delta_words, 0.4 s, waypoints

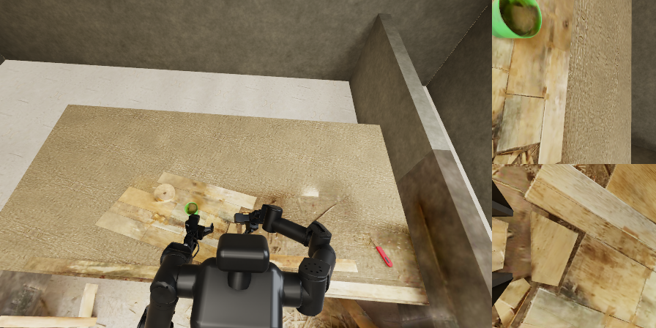R 12 1441 486, -45 89 -5, -11 0 99, 58. L -208 1322 488, 18 59 79, 98 -1 -21, 107. Camera 1475, 2 84 54, 100 -2 0

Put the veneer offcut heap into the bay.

R left 20 down 16 near 2 ccw 4 close 11
